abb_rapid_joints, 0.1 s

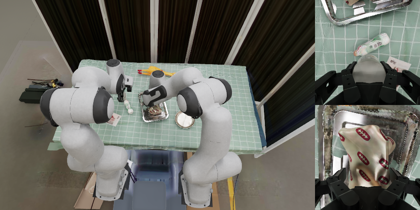R joints 15 29 15 -124 -4 153 144, 477 47 27, -4 9 -100, -38 92 9, 84. L joints 5 1 -5 -145 0 146 42, 457 250 128, 0 0 -100, -100 -5 0, 47. Camera -178 -7 1168, 49 2 -87, 7 -100 2
T_ROB_R: MoveAbsJ [14.8,29.3,15.2,-124.3,-4.5,153.2,144.4], vmax, fine, tool0;
T_ROB_R: g_MoveTo 84.1;
T_ROB_L: MoveAbsJ [5.0,1.3,-4.9,-145.3,0.2,146.3,41.9], vmax, fine, tool0;
T_ROB_L: g_MoveTo 47.2;

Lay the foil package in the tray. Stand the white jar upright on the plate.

T_ROB_R: MoveAbsJ [14.9,29.4,15.1,-124.1,-4.6,152.9,144.5], vmax, fine, tool0;
T_ROB_R: g_MoveTo 85.0;
T_ROB_L: g_MoveTo 7.2;
